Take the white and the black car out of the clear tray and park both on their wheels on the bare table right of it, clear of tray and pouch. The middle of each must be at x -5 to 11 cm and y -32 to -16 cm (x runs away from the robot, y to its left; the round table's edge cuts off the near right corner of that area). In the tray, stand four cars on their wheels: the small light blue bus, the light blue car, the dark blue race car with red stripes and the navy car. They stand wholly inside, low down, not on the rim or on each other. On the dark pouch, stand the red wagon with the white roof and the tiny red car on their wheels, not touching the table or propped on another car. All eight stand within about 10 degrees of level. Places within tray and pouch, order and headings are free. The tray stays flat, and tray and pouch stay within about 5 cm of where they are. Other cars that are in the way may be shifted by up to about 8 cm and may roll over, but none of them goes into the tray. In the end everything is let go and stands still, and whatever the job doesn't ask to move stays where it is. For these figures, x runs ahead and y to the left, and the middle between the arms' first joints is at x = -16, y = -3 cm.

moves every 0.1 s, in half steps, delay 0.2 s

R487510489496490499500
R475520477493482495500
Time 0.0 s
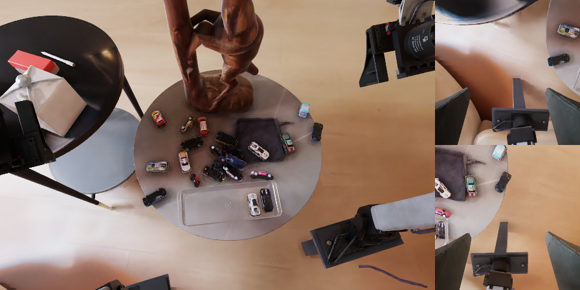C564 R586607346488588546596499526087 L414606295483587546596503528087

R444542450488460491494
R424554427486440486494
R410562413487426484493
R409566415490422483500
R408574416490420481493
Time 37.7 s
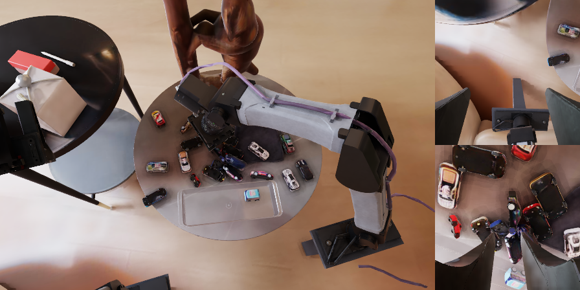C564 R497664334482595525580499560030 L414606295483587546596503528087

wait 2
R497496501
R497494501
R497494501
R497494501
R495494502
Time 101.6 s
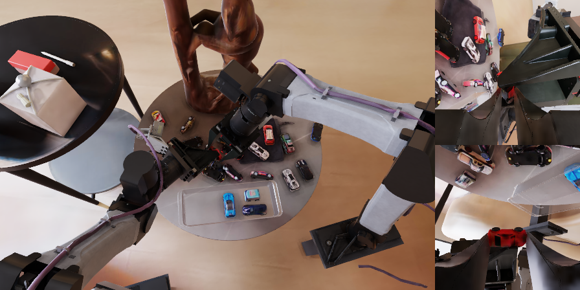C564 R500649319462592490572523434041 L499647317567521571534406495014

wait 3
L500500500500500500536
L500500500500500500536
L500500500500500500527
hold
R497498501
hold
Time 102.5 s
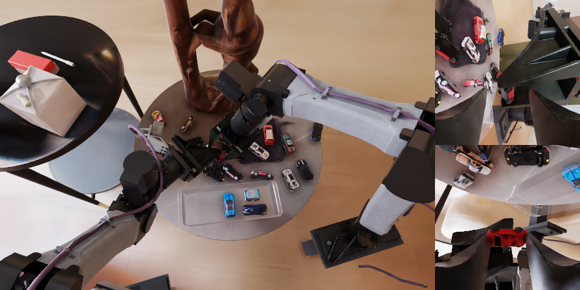C564 R500649319463592490572522434041 L499647317567521571534406495049

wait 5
R499498502 L494498493
R502498505 L488496487
R507500509 L472494467
R510500513 L460500450
R521502523506498496490 L452498436
R533504537513496490490 L451496429499506502500
R560512565531494471490 L463498436499508502500
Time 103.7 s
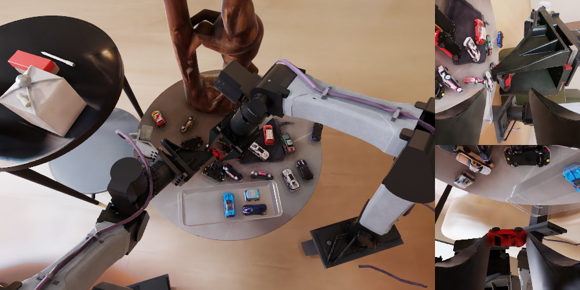C564 R500649319463592490572522434041 L492644313565520574534406496049

R577514588546490454490 L476500447499510502500
R589526613560484442490 L492508465497512501500
R599540625566482431490 L501514477497510501500
R606554624562482425490 L507518483495510502500
R606556617558482424490 L506518485495508502500
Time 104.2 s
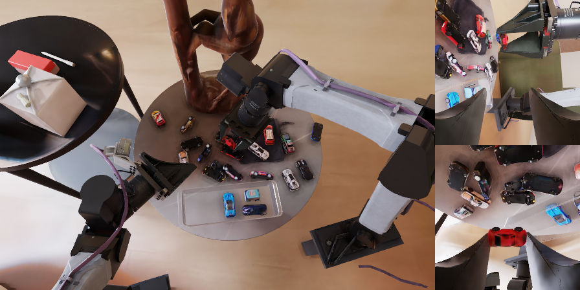C564 R511652330484598508579518441041 L484640305564518574534406494049

R590550600547484437490 L505516487495506502500
R578546580537486446490 L504514489496506500500
R564552549521492459490 L504512491
R551558529512496470490 L502510494
R539560515504498478490 L503506499
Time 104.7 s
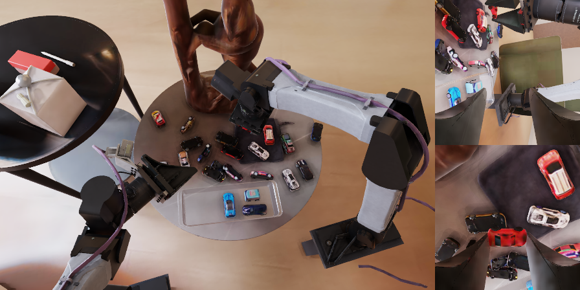C564 R523662347515591538588505453041 L485642303566519572534406494049

R535562510502498484490 L502506501
R529562507499500487490 L500504500
R531560504499500487490 L500502500
R529546503498500488490
R529534503498500488490
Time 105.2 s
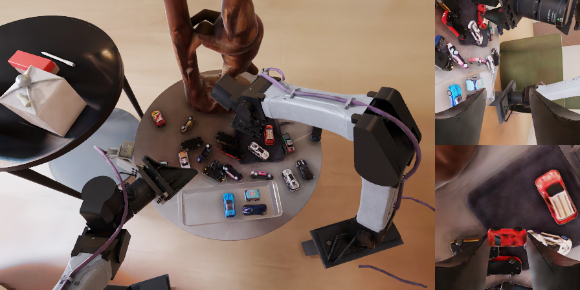C564 R525672350520588543589502455041 L485642303567520571534406495049

R526522504497500490490
R524518505497500490490
R526516504497500490490
R525516503497500490490
R525514503499500491490
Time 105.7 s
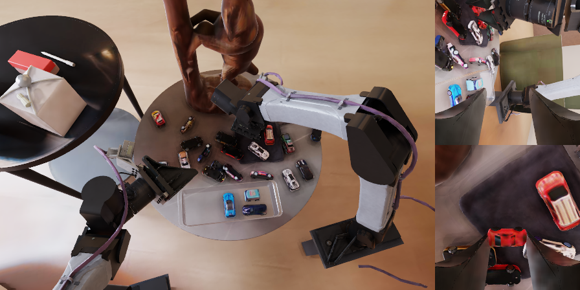C564 R526675350521588542589501455041 L485642303567520571534406495049

R525514503499500491490
R520512504499500491490
R512506503500500494490
R506504500
R504500500
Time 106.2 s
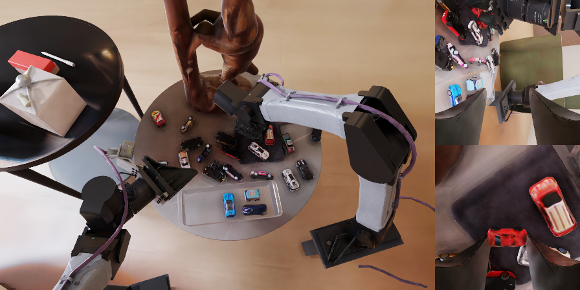C564 R528677350523588542589498455041 L485642303567520571534406495049

hold
hold
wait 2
R500498500499500502514
R500498500499500502514
R498498499499500502512
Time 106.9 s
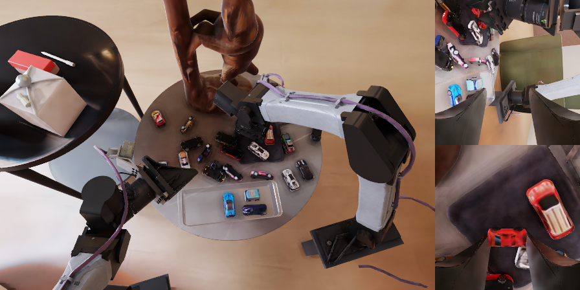C564 R529677350525587542589497455041 L485643303567520571534406495049

hold
hold
hold
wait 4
R494486504503500503500
R488472508504500506500
